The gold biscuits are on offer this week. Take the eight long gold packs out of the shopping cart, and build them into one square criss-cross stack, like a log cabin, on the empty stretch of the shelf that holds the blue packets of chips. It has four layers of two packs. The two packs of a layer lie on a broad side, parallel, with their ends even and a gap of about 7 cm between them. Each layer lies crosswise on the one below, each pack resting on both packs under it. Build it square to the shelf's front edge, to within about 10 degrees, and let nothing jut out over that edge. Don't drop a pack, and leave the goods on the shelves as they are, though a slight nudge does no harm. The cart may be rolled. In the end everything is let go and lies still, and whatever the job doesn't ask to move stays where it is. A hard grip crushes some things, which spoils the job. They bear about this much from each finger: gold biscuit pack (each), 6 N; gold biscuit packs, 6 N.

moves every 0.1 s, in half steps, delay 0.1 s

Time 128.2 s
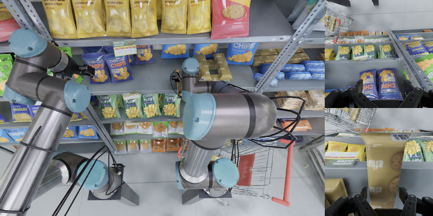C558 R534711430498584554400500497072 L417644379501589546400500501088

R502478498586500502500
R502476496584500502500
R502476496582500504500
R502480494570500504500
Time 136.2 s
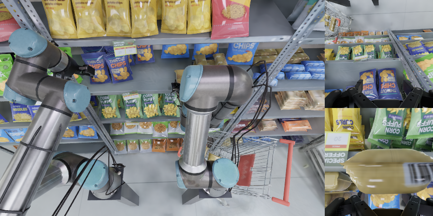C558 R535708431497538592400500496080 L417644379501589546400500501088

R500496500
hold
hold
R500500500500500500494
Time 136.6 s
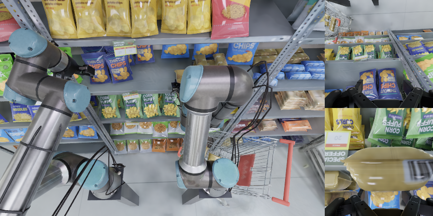C558 R535708431497538592400500496080 L417644379501589546400500501088

R500500500500500500494
R500502500500500500488
R500502500500500500488
R500502500500500500490
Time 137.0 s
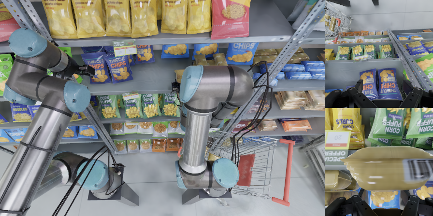C558 R535708431497538593400500496074 L417644379501589546400500501088

R500502500500500500494
hold
hold
hold
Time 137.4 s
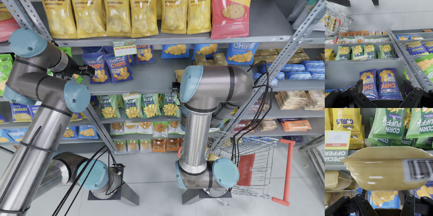C558 R535708431497538593400500496068 L417644379501589546400500501088

hold
R500504500
R500506500
R500506500
R500504500
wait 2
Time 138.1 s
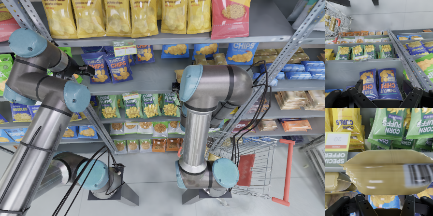C558 R535709431497538592400500496068 L417644379501589546400500501088

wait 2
R500504500
R500506500
R500506500
R500506500
hold
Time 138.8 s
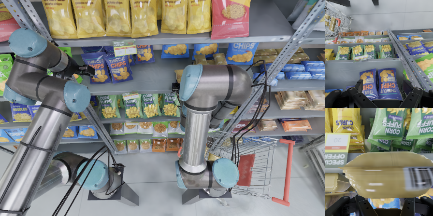C558 R535709430497538593400500496068 L417644379501589546400500501088

hold
hold
hold
R500502500
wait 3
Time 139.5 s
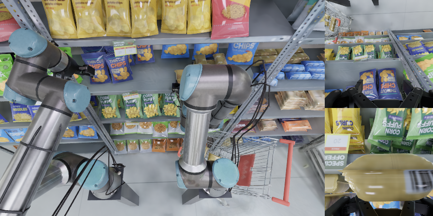C558 R535710430497538593400500496068 L417644379501589546400500501088

hold
R500496500500500500512
R500492500500500500512
R500488500500500500512
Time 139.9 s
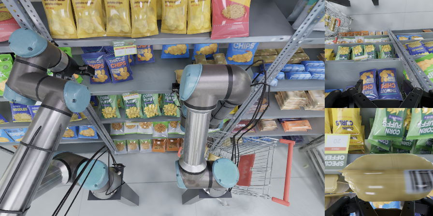C558 R535710430496538593400500496068 L417644379501589546400500501088

R500482500500500500512
R500484500500500500507
R500488500
R500492500
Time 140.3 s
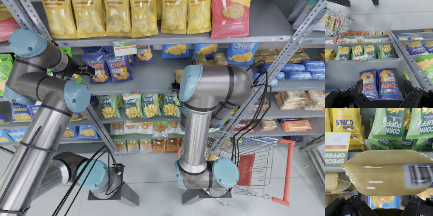C558 R535708431496538592400500496080 L417644379501589546400500501088

R500494500
R500496500
hold
hold
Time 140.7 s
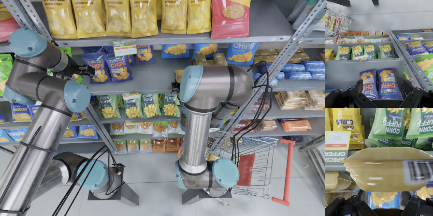C558 R535708431496538592400500496080 L417644379501589546400500501088

R500498500500500500494
R500500500500500500494
R500502500500500500488
R500502500500500500488
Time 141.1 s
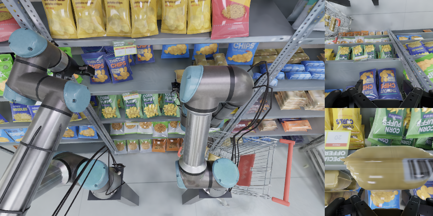C558 R535708431496538592400500496077 L417644379501589546400500501088

R500502500500500500490
R500502500500500500494
hold
hold
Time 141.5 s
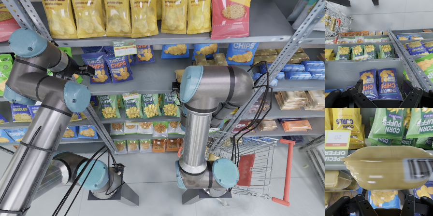C558 R535708431496538593400500496068 L417644379501589546400500501088

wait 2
R500504500
R500506500
R500506500
R500504500
hold
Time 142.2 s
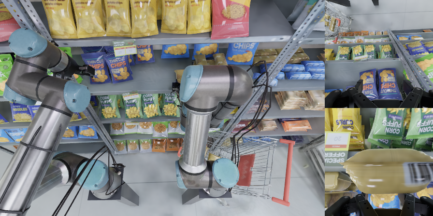C558 R535709431496538592400500496067 L417644379501589546400500501088

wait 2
R500504500
R500506500
R500506500
R500506500
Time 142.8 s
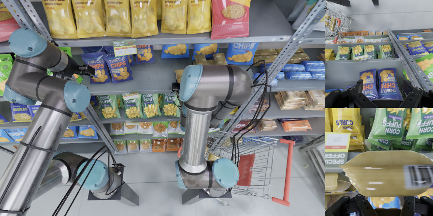C558 R535709431496538592400500496067 L417644379501589546400500501088

hold
hold
hold
hold
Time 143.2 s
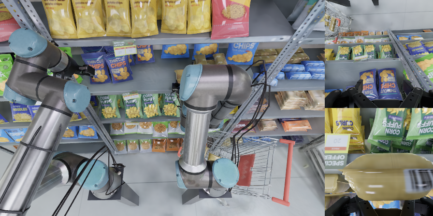C558 R535710431496538592400500496067 L417644379501589546400500501088

hold
R500502500
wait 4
R500496500500500500506
R500492500500500500506
R500488500500500500506
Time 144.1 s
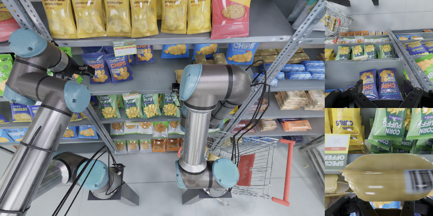C558 R535710431496538593400500496067 L417644379501589546400500501088

R500484500500500500506
R500484500500500500496
R500488500500500500492
R500492500500500500486
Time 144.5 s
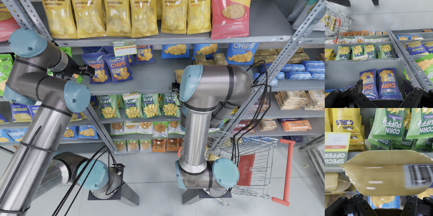C558 R535708431496538592400500496074 L417644379501589546400500501088

R500496500500500500486
R500496500502500500489
R500498500502500500494
hold
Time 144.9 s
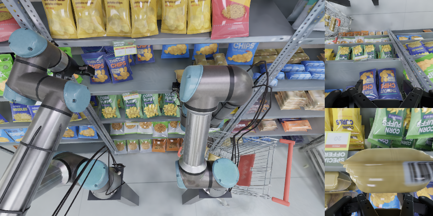C558 R535708431496538593400500496060 L417644379501589546400500501088

hold
hold
hold
R500506500
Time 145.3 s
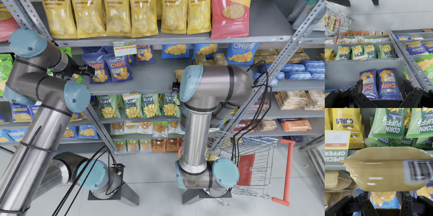C558 R535708431496537593400500496060 L417644379501589546400500501088

R500508500
R500508500
R500506500
hold
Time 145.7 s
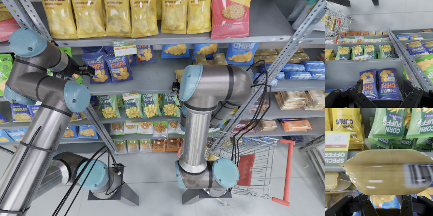C558 R535709431496537593400500496060 L417644379501589546400500501088

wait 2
R500502500
R500506500
R500506500
R500506500
hold
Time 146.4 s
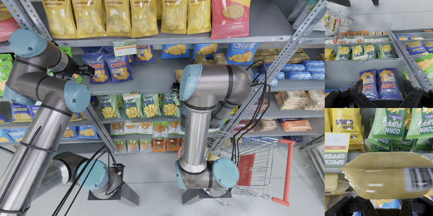C558 R535709431496537593400500496060 L417644379501589546400500501088

hold
hold
hold
R500498500498500500512
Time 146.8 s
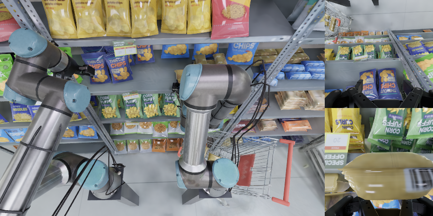C558 R535709431496537593400500496060 L417644379501589546400500501088

R500494500498500500512
R500490500498500500512
R500486500498500500512
R500486500500500500507
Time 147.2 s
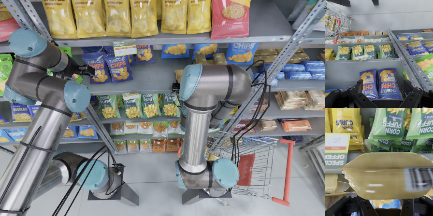C558 R535709431496538593400500496072 L417644379501589546400500501088

R500488500
R500492500
R500494498
hold
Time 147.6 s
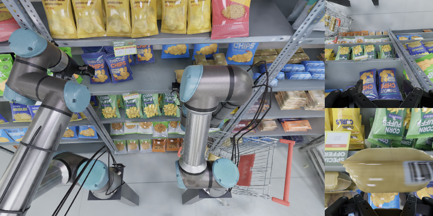C558 R535708431496538593400499496072 L417644379501589546400500501088

hold
hold
R500500500500500500494
R500500500500500500494
R500502500500500500488
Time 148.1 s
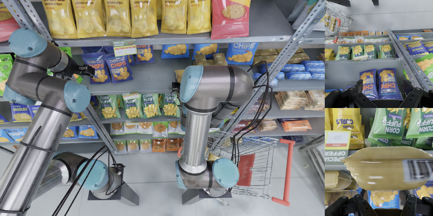C558 R535708430496538593400500496072 L417644379501589546400500501088

R500502500500500500488
R500502500500500500491
R500502500500500500494
hold
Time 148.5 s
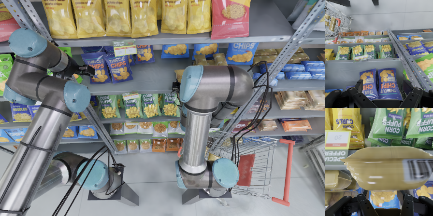C558 R535708430496538593400500496060 L417644379501589546400500501088

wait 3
R500504500
R500506500
R500506500
R500504500
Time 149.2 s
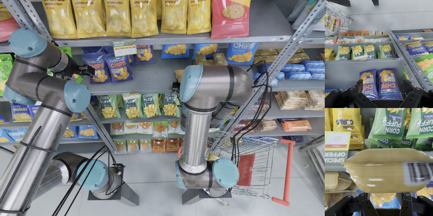C558 R535708430496538593400500496060 L417644379501589546400500501088

hold
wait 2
R500504502
R500510502
R500508502
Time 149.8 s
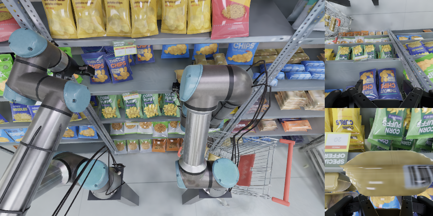C558 R535709430496538593400500496060 L417644379501589546400500501088

R500508500
R500504500
R500504500
R500504500
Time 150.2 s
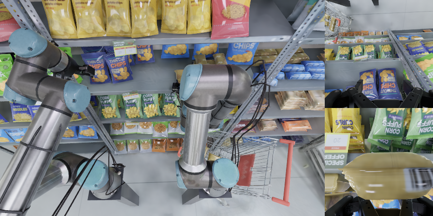C558 R535709431496537593400500496060 L417644379501589546400500501088

hold
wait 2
R500498500500502500512
R500494500500502500512
R500490500500502500512
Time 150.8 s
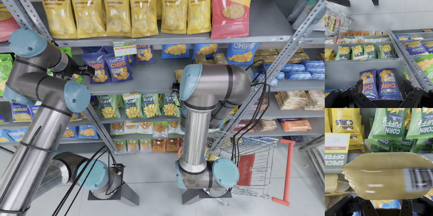C558 R535709431497537593400499497060 L417644379501589546400500501088

R500486500498500500512
R498486500500500500507
R498488500
R498492500
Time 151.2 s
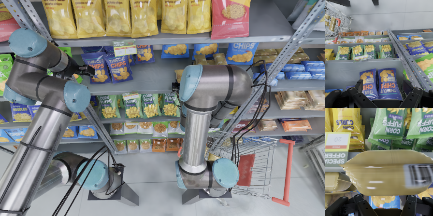C558 R535708431497538593400499497072 L417644379501589546400500501088

R498494500
R498496500
hold
hold
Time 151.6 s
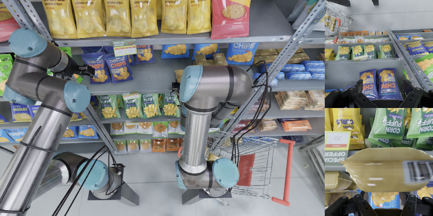C558 R535708431497538593400500497072 L417644379501589546400500501088

hold
R500500500500500500494
R500500500500500500494
R500502500500500500488
R500502500500500500488
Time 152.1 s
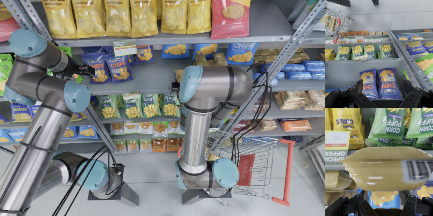C558 R534708431497537593400500497069 L417644379501589546400500501088

R500502500500500500490
R500502500500500500494
hold
hold
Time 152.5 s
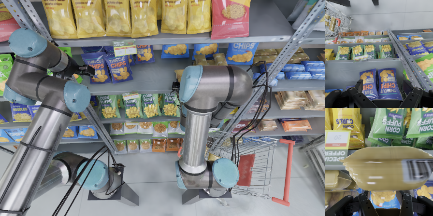C558 R535708431497537593400500497060 L417644379501589546400500501088

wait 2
R500504500
R500508500
R500506500
R500504500
hold
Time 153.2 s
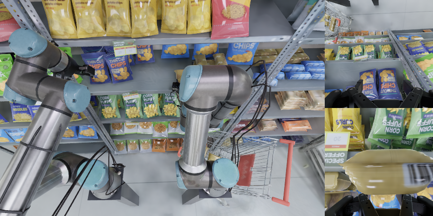C558 R534709431497537593400500497059 L417644379501589546400500501088

hold
hold
R500504500
R500506500
R500504500
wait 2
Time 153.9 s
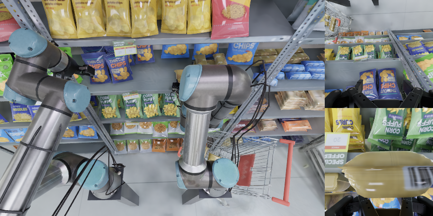C558 R534709431497537593400500497060 L417644379501589546400500501088

hold
hold
R500502500
R500504500
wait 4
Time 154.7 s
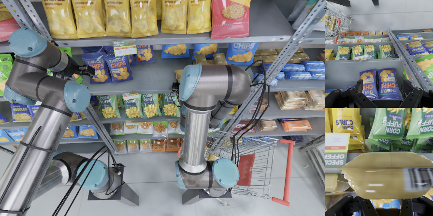C558 R534709431497537593400500497060 L417644379501589546400500501088

hold
hold
R500504500
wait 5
R500496500
R500490500
R500488500
R500486500
R500486500
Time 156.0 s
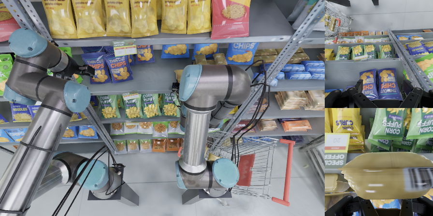C558 R534709431497538593400500497060 L417644379501589546400500501088

R500490500
R500492500
R500494500
R500496500
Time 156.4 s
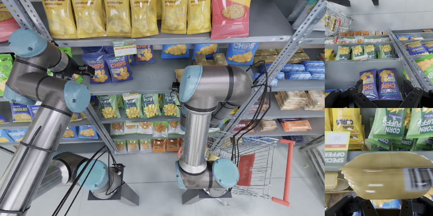C558 R534708431497538593400500497060 L417644379501589546400500501088

hold
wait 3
R500494500
R500488500
R500472500
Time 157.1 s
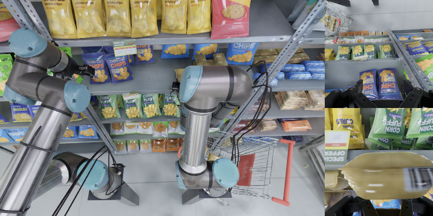C558 R534707431497537593400500497060 L417644379501589546400500501088

R500458500
R498434504500510500500
R494414508500520500500
R501402520500534500500
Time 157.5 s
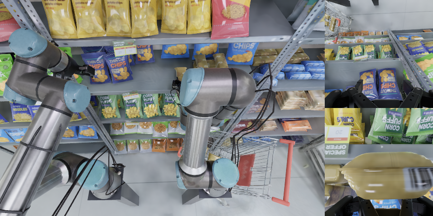C558 R534703431498537593400500498060 L417644379501589546400500501088

R509396528500546500500
R530400540500562500500
R548404546500572500500
R577416556500582500500
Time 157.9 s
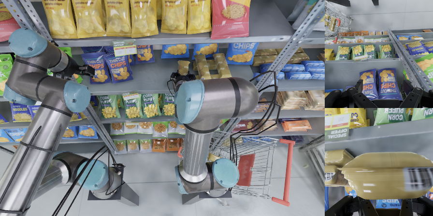C558 R536690435518538591402499520060 L417644379501589546400500501088

R603424563500588498500
R627438571500592498500
R642450573500594498500
R641466571500592498500
